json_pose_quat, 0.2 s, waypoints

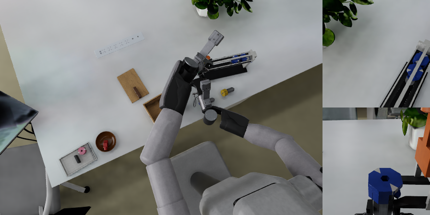R 590 -166 85, 97 -19 -16, -19 -98 0, 25. L 590 -209 217, 28 -64 -71, -91 -41 0, 23. Camera 283 172 1120, 20 -9 -98, -41 -91 0
{"right": {"position": [0.590, -0.166, 0.085], "rotation": [0.061, 0.759, -0.072, 0.644], "gripper": 0.025}, "left": {"position": [0.590, -0.209, 0.217], "rotation": [0.208, 0.775, -0.504, 0.319], "gripper": 0.023}}

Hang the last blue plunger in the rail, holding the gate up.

{"right": {"position": [0.588, -0.174, 0.085], "rotation": [0.061, 0.760, -0.072, 0.643], "gripper": 0.012}, "left": {"gripper": 0.009}}
